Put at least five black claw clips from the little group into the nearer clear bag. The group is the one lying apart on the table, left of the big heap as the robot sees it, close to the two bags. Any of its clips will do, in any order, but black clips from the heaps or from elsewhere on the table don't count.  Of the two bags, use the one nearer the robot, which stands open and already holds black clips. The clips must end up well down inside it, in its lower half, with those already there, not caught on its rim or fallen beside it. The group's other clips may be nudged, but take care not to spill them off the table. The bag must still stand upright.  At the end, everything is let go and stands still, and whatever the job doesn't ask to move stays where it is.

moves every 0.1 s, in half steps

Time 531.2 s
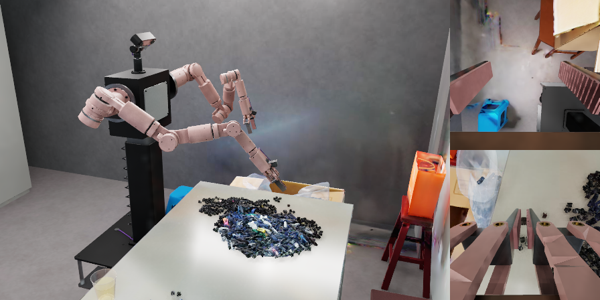C519 R561688657564576488481500402008e444631652 L536679821529595490470499405082e497653858

R496478512503494508494
R494476513501494508494
R495480510500496506494
R500490506
hold
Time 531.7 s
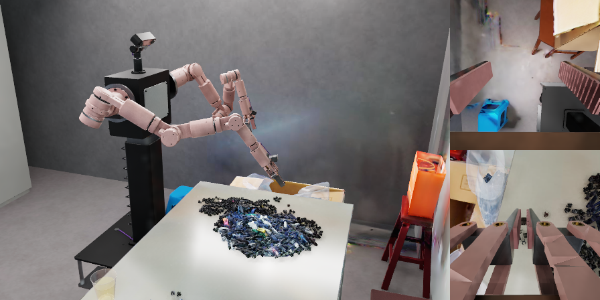C519 R560684659560580491485500401008e446626654 L536679821529595490470499405082e497653858

hold
hold
R468514571504492511494e498498524
R402532693506476530494e495486570
R387526705504474530494e491484577
R446506595500488513494e495490540
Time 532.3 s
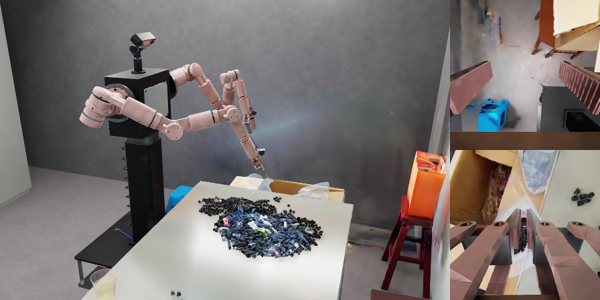C519 R543689691546589500499501400008e445625664 L536679821529595490470499405082e497653858

R491500518
hold
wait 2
R503512501
R503524501
R503528501
